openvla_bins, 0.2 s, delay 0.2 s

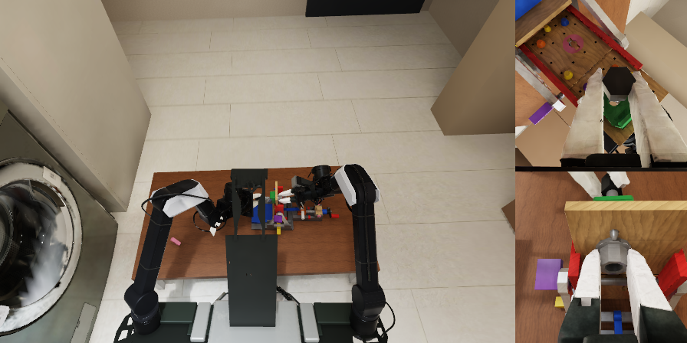R 97 103 1134, -93 19 31, 3 -82 57, 20. L -2 106 1143, 56 -18 81, -2 -98 -20, 22. Camera 1455, -2 -57 -82

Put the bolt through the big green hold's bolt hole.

128 128 128 128 128 128 0 128 127 128 128 128 128 0
